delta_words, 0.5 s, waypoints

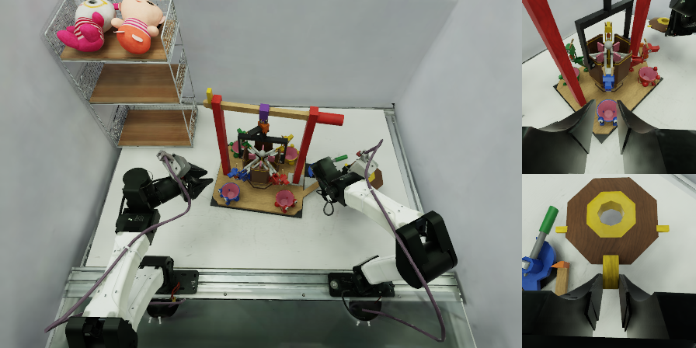R 322 850 451, 64 56 53, 64 1 -77, 20. L -140 718 415, 79 9 60, 60 0 -80, 29. Camera 953, 2 86 51, 100 -3 0

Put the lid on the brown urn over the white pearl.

R left 29 up 102 near 104 tipnear 2 ccw 31 tipright 1 close 20 L right 0 open 1
